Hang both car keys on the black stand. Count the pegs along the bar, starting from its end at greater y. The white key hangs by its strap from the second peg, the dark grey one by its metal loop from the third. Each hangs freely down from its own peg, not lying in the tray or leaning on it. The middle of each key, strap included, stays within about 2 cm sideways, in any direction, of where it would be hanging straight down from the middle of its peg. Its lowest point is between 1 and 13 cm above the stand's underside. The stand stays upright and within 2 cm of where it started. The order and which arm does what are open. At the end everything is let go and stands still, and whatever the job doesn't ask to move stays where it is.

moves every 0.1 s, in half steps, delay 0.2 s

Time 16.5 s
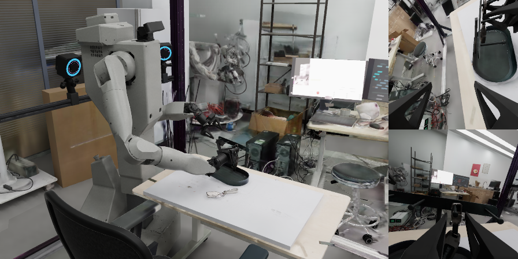C519 R562685702574476563561483423037e433656621 L539684753572563472440538430089e396670792

hold
hold
hold
R476502481
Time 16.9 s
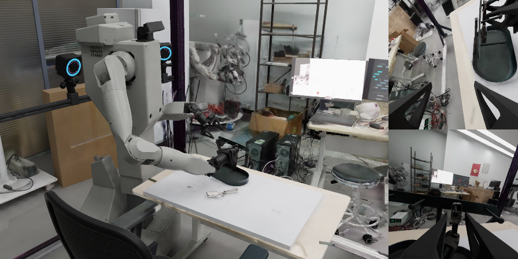C519 R562686702574476563561483423037e432656620 L539684753572563472440538430089e396670792

R451504464
R457508464
R465520451493504511500e447496470
R465518445490506520500e439488460
R468504465497504514500
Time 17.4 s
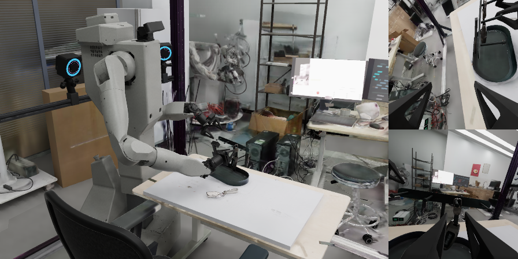C519 R555686698573476564561483423037e428655616 L539684753572563472440538430089e396670792

R479520465490504520500
R493530462486508531500
R494518466486508533500
R498512460486510531500
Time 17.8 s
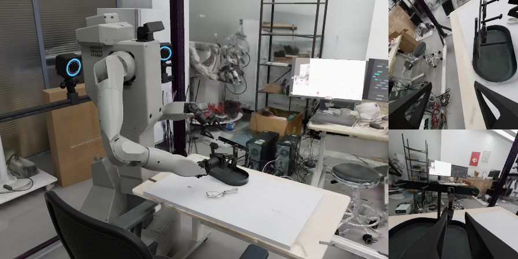C519 R551691689579494561560487421037e419653610 L539684753572563472440538430089e396670792

R501514455484510531500
R501514455484510533500
R501512457484510533500
R500512458484508531500
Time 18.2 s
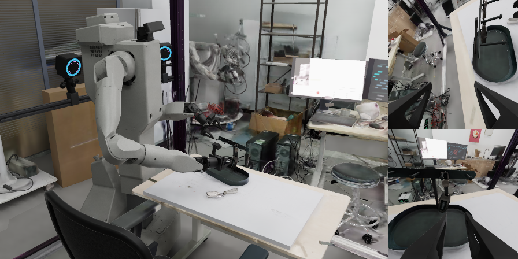C519 R550696683581520555557494418037e416648603 L539684753572563472440538430089e396670792

R500512460484508531500e499486485
R501512457484510531500e503490490
R500514460486510533500
R496518465486508533500
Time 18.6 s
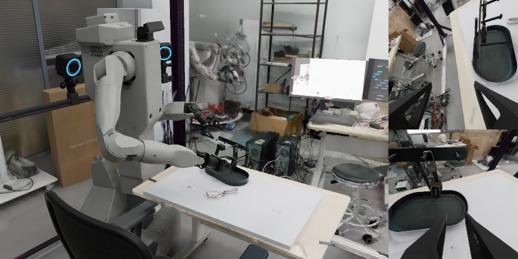C519 R549700675576545546553497415037e417644599 L539684753572563472440538430089e396670792

R497518463484510533500
R502510459484510531500
R504510463484508531500
R504512463486508531500
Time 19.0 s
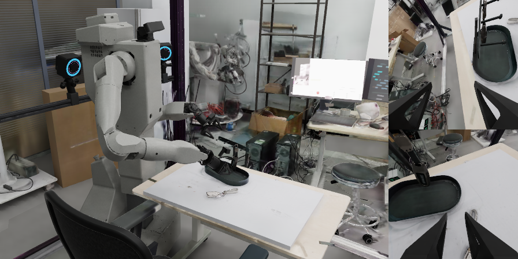C519 R547706667565568535547501412037e419642598 L539684753572563472440538430089e396670792

R506514464486510533500
R504514464486510533500
R510504480492506518500
R509500484492504513500e537478495
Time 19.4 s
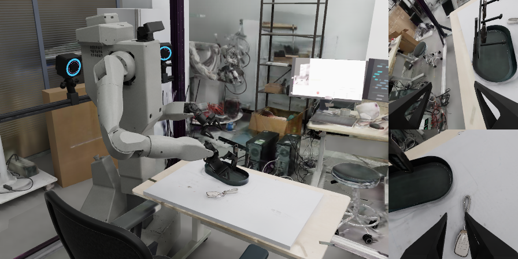C519 R545710659548585523541502409037e425640598 L539684753572563472440538430089e396670792

R503508480490506519500e542472491
R506504470488506521500
R518492479495504508500
R514492486496502506500
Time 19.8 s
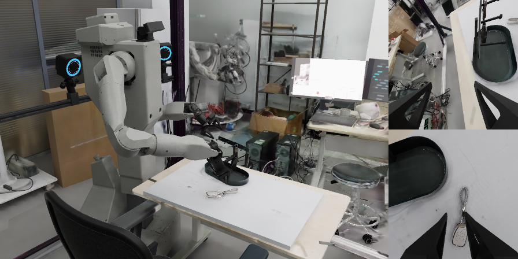C519 R544714655535592516537502407037e431638599 L539684753572563472440538430089e396670792

R502502489495502510500e532468488
R502504487494504513500e543454484
R513494483493504509500
R522486477492504507500
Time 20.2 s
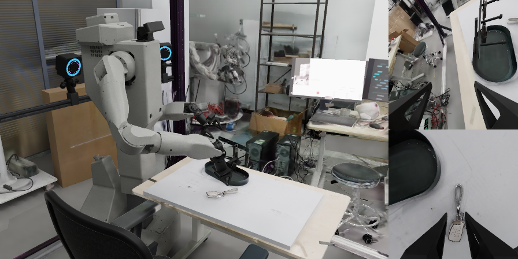C519 R543715653527595512535502406037e436634598 L539684753572563472440538430089e396670792

R521486482495502504500e541456490
R514488491
R515488495
R504496499
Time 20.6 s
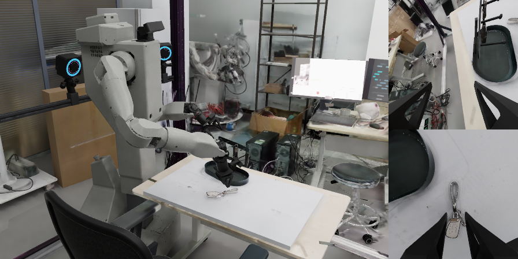C519 R544715650522597508533501406037e443627596 L539684753572563472440538430089e396670792

R504498499
hold
R503498501
R505516507500502500500
R505532513
R505530513500502500500
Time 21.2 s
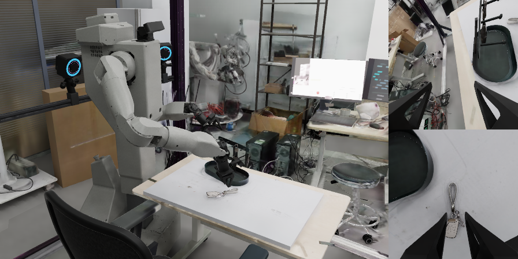C519 R546714649522597508533500406037e444626596 L539684753572563472440538430089e396670792

R498530511e523486505
R498528505e523480500
R505518496
R522498496
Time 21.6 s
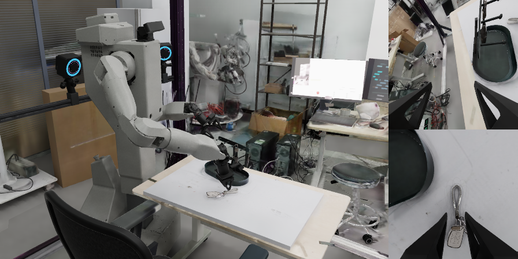C519 R546720652523597509531501405037e446627598 L539684753572563472440538430089e396670792

R515502501
R505510502
R503514501
R503514501
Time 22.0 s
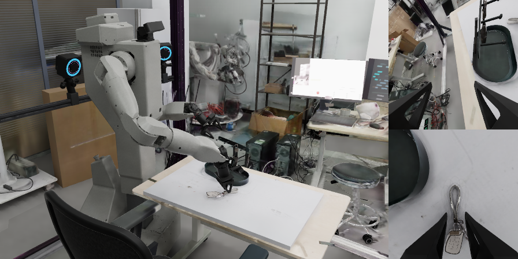C519 R546723651523597507531500405037e448626598 L539684753572563472440538430089e396670792

R498512501e508496504
R497508503
R499504503
R504496501
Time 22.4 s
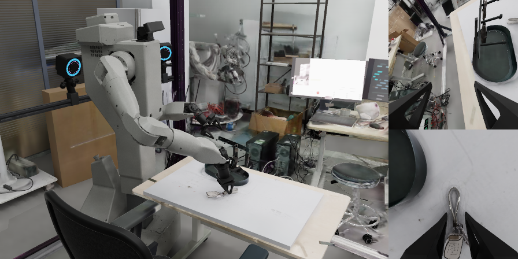C519 R546726651523597507531499405037e449626599 L539684753572563472440538430089e396670792

R504496501
hold
hold
hold
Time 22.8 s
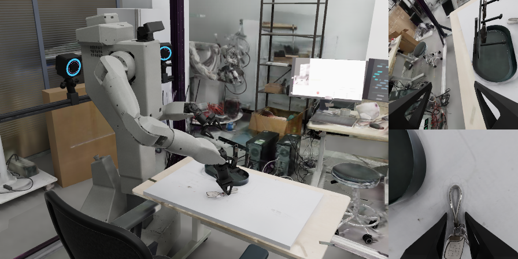C519 R546726651522597507532499405037e449626599 L539684753572563472440538430089e396670792

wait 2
R500500500500502500463
R500500500500502500463
R498502501500500500477
R497502499500500500490
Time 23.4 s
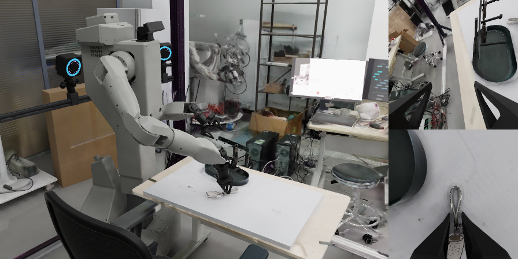C519 R546726652522597507531500405017e449626599 L539684753572563472440538430089e396670792

R497502499500500500490
R499500498500502500490
hold
hold
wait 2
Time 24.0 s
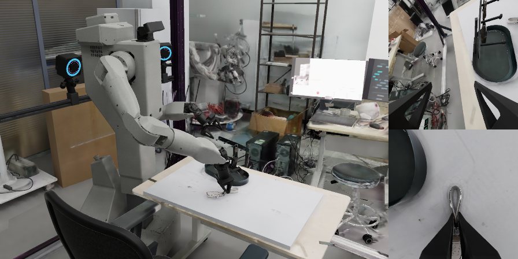C519 R546726651522597507531500405010e449626599 L539684753572563472440538430089e396670792

R499488504504498492490
R499474504507494485490
R498460505512492474490
R496456499513492470490
R491456510514492469490
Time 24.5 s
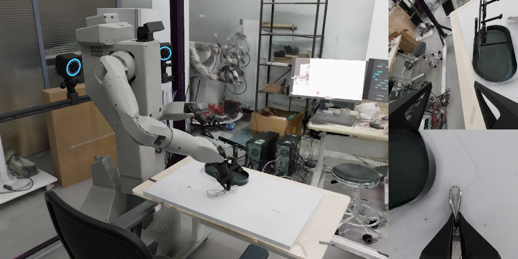C519 R547723654530595512534501406010e446625597 L539684753572563472440538430089e396670792

R485458524514492469490e434512477
R481462537516490469490e434522483
R476468545518490468490
R468474552518490472490
